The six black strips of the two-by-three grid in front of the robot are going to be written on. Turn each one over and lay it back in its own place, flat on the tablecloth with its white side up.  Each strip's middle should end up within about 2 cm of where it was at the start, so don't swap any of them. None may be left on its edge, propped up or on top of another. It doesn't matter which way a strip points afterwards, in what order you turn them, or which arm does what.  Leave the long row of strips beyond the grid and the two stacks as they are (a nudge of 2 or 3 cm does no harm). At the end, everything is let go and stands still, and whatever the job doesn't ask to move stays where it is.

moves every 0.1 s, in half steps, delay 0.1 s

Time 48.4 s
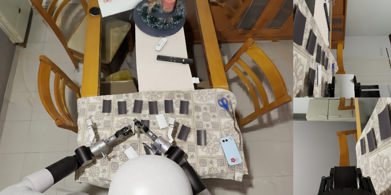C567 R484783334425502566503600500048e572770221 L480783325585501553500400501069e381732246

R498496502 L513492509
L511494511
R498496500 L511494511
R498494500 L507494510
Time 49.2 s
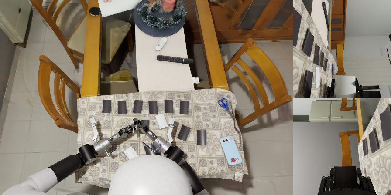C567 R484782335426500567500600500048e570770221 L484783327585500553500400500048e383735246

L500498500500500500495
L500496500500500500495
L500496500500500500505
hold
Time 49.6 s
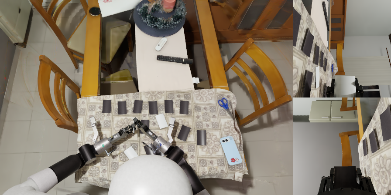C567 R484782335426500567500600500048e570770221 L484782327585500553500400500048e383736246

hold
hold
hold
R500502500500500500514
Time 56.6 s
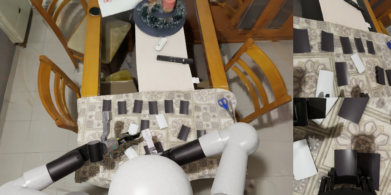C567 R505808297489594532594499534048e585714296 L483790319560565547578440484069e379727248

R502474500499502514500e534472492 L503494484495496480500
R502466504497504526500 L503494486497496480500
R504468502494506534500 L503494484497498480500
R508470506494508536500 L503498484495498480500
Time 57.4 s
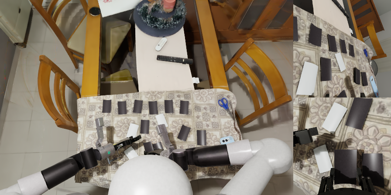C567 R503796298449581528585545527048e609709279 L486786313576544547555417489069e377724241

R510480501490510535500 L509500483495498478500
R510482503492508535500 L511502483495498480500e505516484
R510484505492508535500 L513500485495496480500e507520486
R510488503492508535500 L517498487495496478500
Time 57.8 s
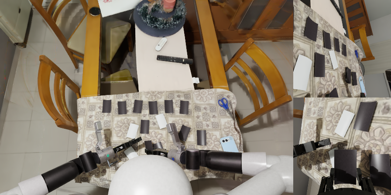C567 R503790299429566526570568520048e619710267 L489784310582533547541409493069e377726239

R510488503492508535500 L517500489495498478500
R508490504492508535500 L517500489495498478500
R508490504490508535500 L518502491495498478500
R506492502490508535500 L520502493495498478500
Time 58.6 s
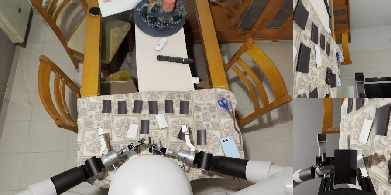C567 R504782302407522530525597506048e621716260 L496782309587507550509400498069e382737238

R496500502490506535500 L522504501495498484500
R492504498492504529500 L520502503497500488500
R492504496493502522500 L518502503498500492500
R492504496495502516500 L514502503
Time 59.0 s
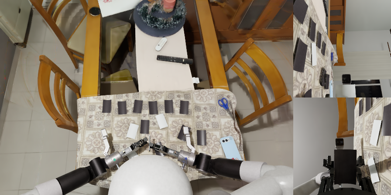C567 R503782303406502533503600501048e618723261 L500782309586500550501400500069e386741238

R496504496498500506500 L514502503
R498502496e503512486 L514502505
Re505510482 L512502505
R502504498 L510502503500502500474
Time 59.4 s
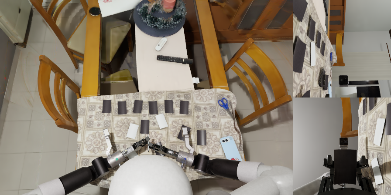C567 R502782303406500533500600501048e617725261 L502782310586500551500400500069e387743239

R502504498 L508502504500502500474
L504500502500500500483
L504500500500500500495
L504500498500500500495
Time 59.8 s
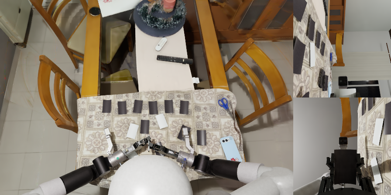C567 R503782303406500534500600500048e617726261 L503782311586500551500400500048e388744239

L504502498500502500495
L504502498500502500505
hold
hold
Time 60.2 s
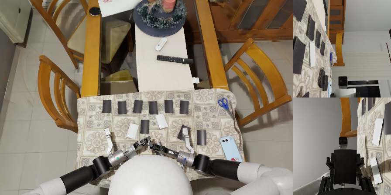C567 R503782303406500534500600500048e617726260 L503782311586500550500400500048e388744239

hold
R500498498500500500517
R500498498500500500517
R512500495500500494512 L492500496502502508500
R522504493501498488500 L484502493503502514500
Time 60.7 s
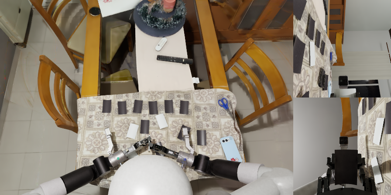C567 R503782302406502533502600500063e619724259 L503782310587501549502400500048e387743240

R526504495505496476500 L478504495507506524500
R526504497506494466500 L478506495510508533500
R524498499508494463500 L478502497510508537500
R522500499508494463500e522462465 L480502497510510535500
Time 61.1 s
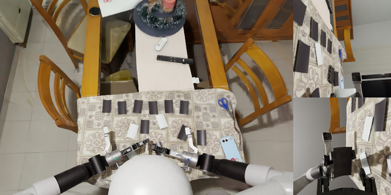C567 R508785300407523529525597504063e623717255 L499784308587519545524403494048e383736240

R518500499508494463500e516470467 L480504497512510535500
R518502499508496463500 L478506499512510535500
R514500499508494465500 L480504499510510535500
R510500501508492465500 L480506501510510535500
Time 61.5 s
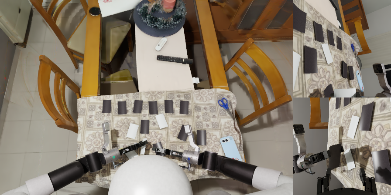C567 R511787299414544526548587509063e625712250 L496786308584536541545412485048e380731242

R508502504508494465500 L482506501510510535500
R508502502508494465500 L482508503512510535500
R506504500508492463500 L484506503512510535500
R502504502508492463500 L484508501510508535500
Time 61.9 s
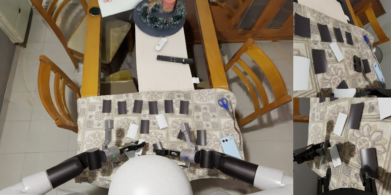C567 R515790299431568525572567516063e625710252 L491790307572558538568432474048e379728244

R500502500508492465500 L486506501510510535500e509512510
R498504500508490465500 L488506501510512535500e511516513
R498506500506490466500 L488504505512510533500
R496506500506492466500 L488506505512510533500
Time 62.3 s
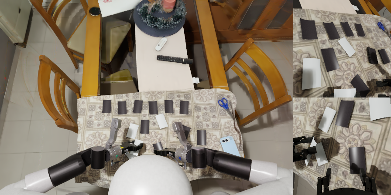C567 R517792299451584525587544523063e621712260 L487792308556573538582456464048e381730248

R496508500508492465500e463530558 L490508503510510533500
R492510498508490467500e455534561 L490508505510510533500
R492514492504490470500 L492506504510510531500
R494514494502492472500 L494506502508510528500
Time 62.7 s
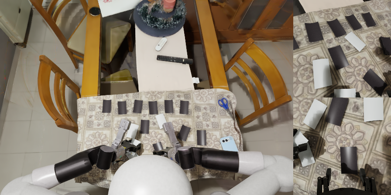C567 R517795299473592527594519530063e613717272 L483795308538583541588481456048e385734253

R496510498503494478500 L498504502505508520500
R496510500503496482500 L498506502505504516500
R498512500503496484500 L492510502505504518500
R496514500503496484500e458488542 L492510500505506516500
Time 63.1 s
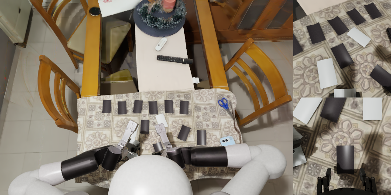C567 R517797298486595529594504533063e605720281 L482796309527586543587496451048e389737258

R498508500501498490500e472484532 L496504502502502508500
R498498504
hold
hold
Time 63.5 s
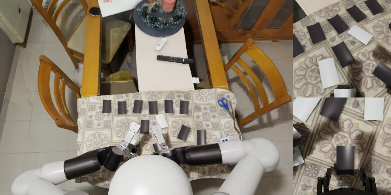C567 R517798298490595529594499534063e601719285 L482797309525587543587500450048e390738259

hold
R500518506
R498530508
R500526504
R500522500e493488510
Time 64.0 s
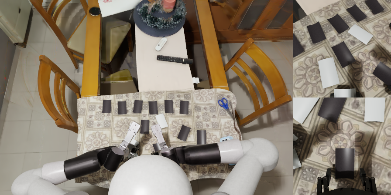C567 R517802300490595529594499534063e600719285 L482797309525587543587500451048e390738259

R500522500e489484515
R500516506
R500514506
R500512502
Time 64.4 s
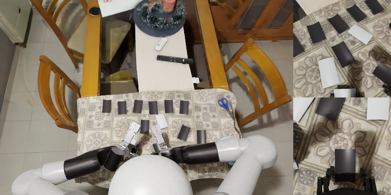C567 R517806300490595529594499534063e599718287 L482797309525587543587500451048e390738259

R500514498e491488511
R500516498e489486513
R500508504
R500504504500500500480
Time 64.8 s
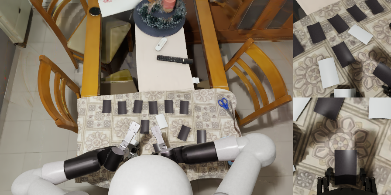C567 R517808300490595529594499534063e598717288 L482797309525587543587500451048e390738259

R500504502500500502480
R500504500500500500486
R502500498e494490506
R502500498e494490506
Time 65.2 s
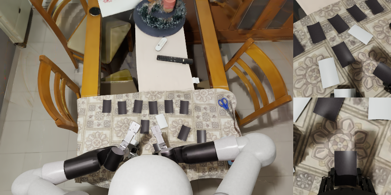C567 R517808300490595529594499534047e597716289 L482797309525587543587500451048e390738259

hold
R500500500500500500506
hold
R500486500498502508500
R500472500497504516500
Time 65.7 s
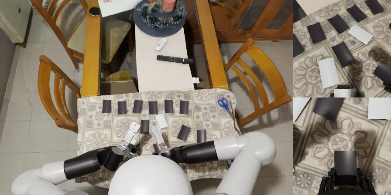C567 R516808300488595528594502534047e600714287 L482797309525587543587500451048e391738259

R510462505495506526500 L514500497
R514458505494506534500 L528500494
R525460511496510536500 L549502487
R527462510496510536500 L559506485
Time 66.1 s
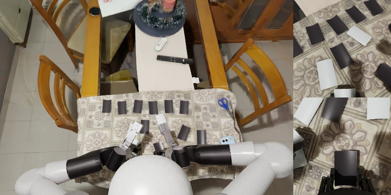C567 R517799300466591525592526530047e613709275 L486797309524587544587501451048e395742261

R533468508494510534500 L565512482
R535472508494510534500 L563516480
R535476510494510534500 L559524481
R537480510494510534500 L555532483
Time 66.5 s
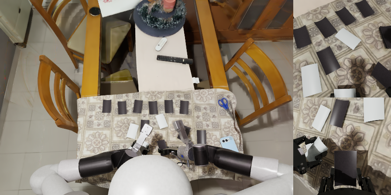C567 R521792301443579523582552524047e624705256 L498800306524586544587500451048e404748265

R537484508492510535500 L539536486
R536488506492508533500 L527538488e520510507
R534490506492508533500 L514530491e510502505
R532492504492508535500 L506516496
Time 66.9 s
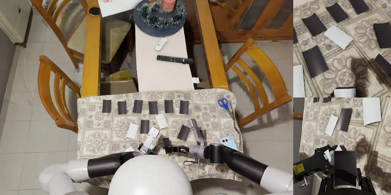C567 R527787302425562523566573518047e628703245 L503807305525587543587500451048e409751266

R530496504492508535500 L504508498500502500514
R530498502492508533500 L504504496500502500510
R526496503492508533500 L504502496500500500505
R524498505492508535500 L504500496
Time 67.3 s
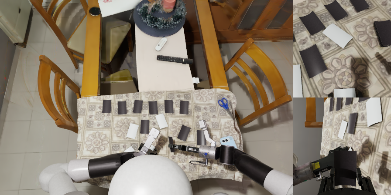C567 R532784303412541525544589511047e628704243 L503807305524587543587500451057e409751266

R522498503492508535500 L506484496498500494500
R520502501490506535500 L508466496497500490500
R518502501490506535500 L512456501495496478512
R514502501492506535500e490538527 L516456503492492466512
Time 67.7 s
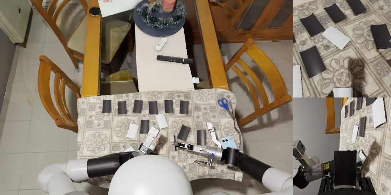C567 R536782305405516528518598504047e626708248 L505802304532585541587491452061e407750265

R510504501494504530500e489538521 L516462505490490465508
R504506500491504527500 L518468501488490467500
R500506498495502512500 L522472501490490465500
R500506496 L524474501490490465500
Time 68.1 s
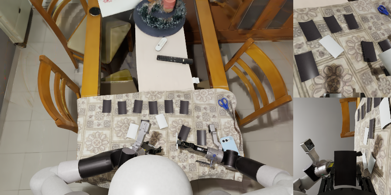C567 R537781306405500530500600500047e625713252 L510794306551577538584464460068e401748261

L524480501490490467500
L528480502490492465500
L524486503488492465500
L522488503488490467500
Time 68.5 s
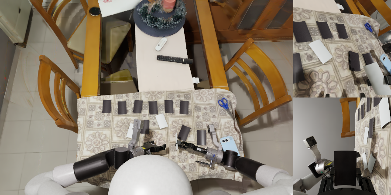C567 R537782305405500530500600500047e624714252 L516789307568563537573440468068e398748256

L524492503488490467500
L526492501488492465500
L522494503488490465500
L522496503488490465500
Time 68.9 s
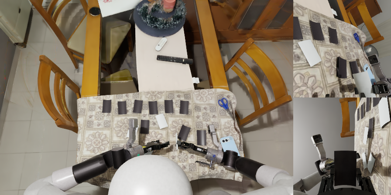C567 R537782305405500530500600500047e624714252 L522786308580547538556420478068e398750251

L524498501488492465500
L524496503488490465500e520528467
L524496503488490467500e526530464
L526498501488492465500
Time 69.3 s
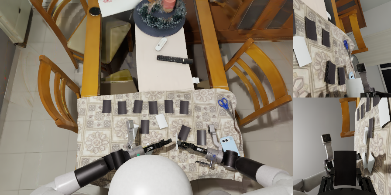C567 R537782305405500530500600500047e624714252 L526784309587527540535407488068e401754245

L524498505488490465500
L522500505488490465500
L524498503490492469500
L524502505491494474500
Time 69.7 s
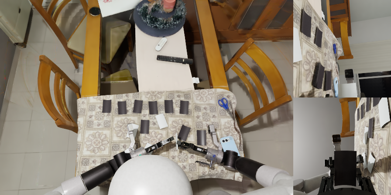C567 R537782305405500530500600500047e624714252 L531783311589508545511401496068e407759241

L522498505493496480500
L518500503495498488500
L516500501498498492500
L514500501
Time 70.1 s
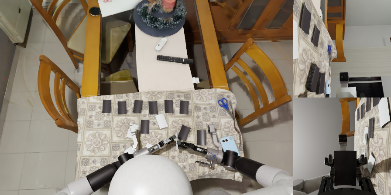C567 R537782305405500530500600500047e624714252 L535782312588500547500400500068e412762240

Re502506492 L516500501
Re501506490 L516498503
L512498501500500500474
L510498499500502500474
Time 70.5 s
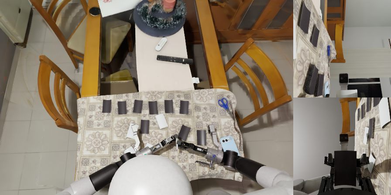C567 R537782305405500530500600500047e625714251 L537782314588500548500400500060e414763241

L506500498500502500483
R498496502 L504500496
L504502496
L504502494
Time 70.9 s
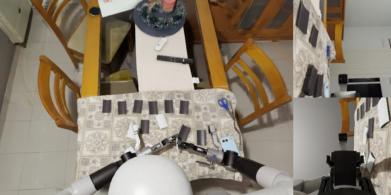C567 R537782305405501530501600500047e625714251 L537782314588500547500400500047e414763241

L504502494500500500506
L504502496
L504502496
L502502496
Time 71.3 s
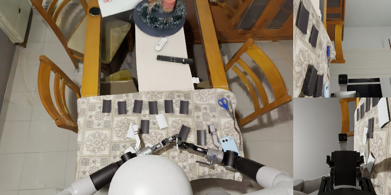C567 R537782305405501530501600500047e625715251 L537782314588500548500400500047e414763241

L502502496
L502502496
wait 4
R500500502500500502523
R502500502500500502523
R516502501500502500516 L494500500500502506500
R530508498498504498500 L486496505505502512500
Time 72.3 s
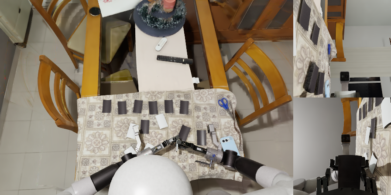C567 R537781306405499530499600501068e625715251 L538783312589502546502400501047e413763241

R539506514498510498500 L482496505509504522500
R540508528498514498500 L482496503510508531500
R532506536500514498500 L482492503512510533500
R524506541500512498500 L482492503514508531500
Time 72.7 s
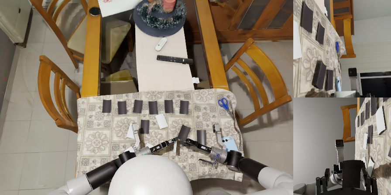C567 R544781311408499538499600500068e625714250 L535785311589519541523403495047e409760244

R519506545500512498500 L484494503514508531500
R515504547500512498500 L486496501512510533500
R511504547500514498500e498514498 L484496503512510533500
R509504548500514498500e498516496 L486496503514510531500e497492522
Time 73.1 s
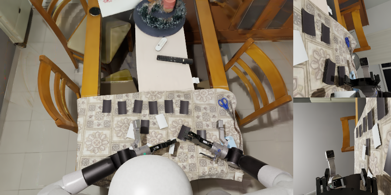C567 R547781322412500547500600501068e625715251 L531787309584539537547413486047e406757249

R508508530498512500500 L486498503514508531500e503494522
R505508520500510500500 L486496505512508531500
R504508508 L490498503512510531500
R502506500 L490500505512510531500
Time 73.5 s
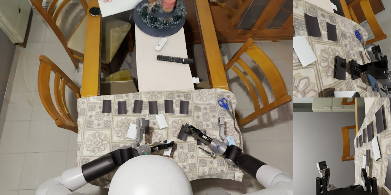C567 R547781327415499553500600501068e624717251 L528790308574557535566429476047e407755255

R502506498 L492502502512510531500
R502506498 L492502504512510529500
R504506498 L494506502512510531500
R504506498 L494508502512510531500e536504526
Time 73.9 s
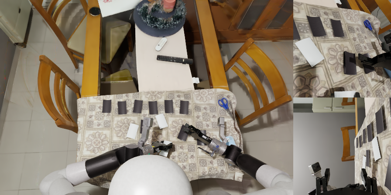C567 R547781327415499553500600501068e624717250 L524794307560573534580450466047e411755261

R504506498 L498510502512510531500e540506526
R502504498e501506488 L496514504510508531500
Re501508488 L498514504510510531500
R502502498 L498516502510510531500
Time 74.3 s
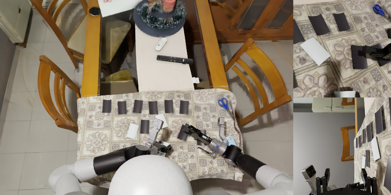C567 R547781326415500553500600500068e624717250 L522799307542583536587475457047e419755267

L500518502510510529500
L500520502510510527500
L500522504507506520500
L502524504505504514500
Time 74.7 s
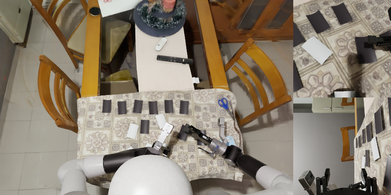C567 R547781326415500553500600500068e624718249 L521804306527588539587495451047e426755271

L500518506502502508500e509488520
L504508504e501486522
L502500508502500500514
L500500506502500500510
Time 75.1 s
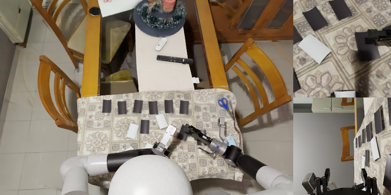C567 R548781326415500553500600500068e624718249 L521808306524589540586499449050e428754273

L500498506500498498506
L500498504
L496480508498496500500
L495464512498494500500
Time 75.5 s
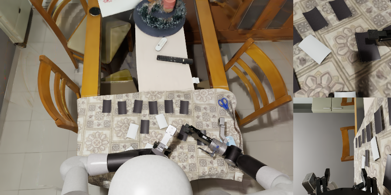C567 R548781326415500553500600500068e624718249 L520807306522589539587500450056e428751276

Re501506490 L486450533496488498507e491414589
Re501508488 L471448552494482502507
L475458556504488504505
L477472547500486502500
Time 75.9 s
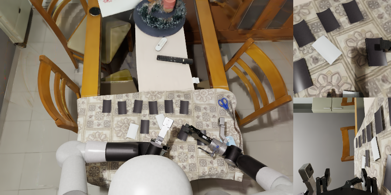C567 R547782326415500553500600500068e624719248 L517799313518591538591499458063e426739287

L463480550492480500500e484446531
L473478550498486500500e486448529
L473484550498486502500
L465488552494482502500
